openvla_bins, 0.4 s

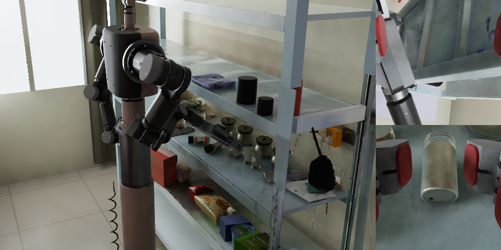R 225 101 2100, 60 38 70, 64 29 -71, 55. L 10 -35 2098, 88 -24 -41, -15 -96 24, 106. Base. Camera 869, 0 -94 -34

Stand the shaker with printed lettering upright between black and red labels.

133 141 138 128 128 128 137 128 128 128 128 128 128 254 128 128 128
